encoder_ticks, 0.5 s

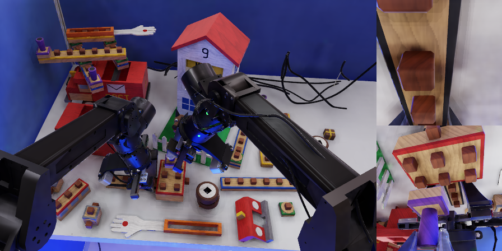R joints 29 131 128 -61 -17 140, 456 0 137, 20 44 -87, -94 34 -5, 18. L joints -24 144 126 -64 13 -110, 453 52 17, -2 -27 -96, 100 -9 0, 32. Camera 8 -6 701, 68 -4 -73, -2 -100 3
2374,3541,3503,1352,1860,3641,18,1777,3690,3486,1316,2201,796,32

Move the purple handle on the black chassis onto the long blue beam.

2374,3542,3503,1352,1860,3641,0,1777,3694,3489,1309,2204,801,45
